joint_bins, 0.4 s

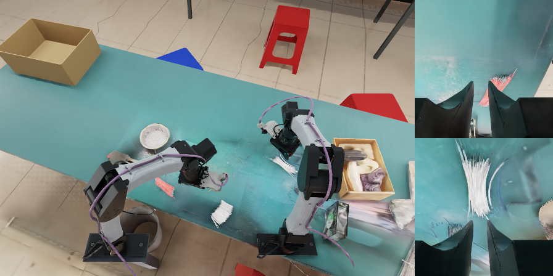R joints -3 109 83 -63 0 -49, 334 -354 74, 3 0 -100, 71 -70 2, 16. L joints -51 105 80 -60 6 55, 219 52 82, -2 -13 -99, -95 30 -2, 17. Camera -135 -22 978, 53 0 -85, 0 -100 0

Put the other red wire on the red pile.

128 128 128 128 128 128 50 116 214 250 88 119 6 52
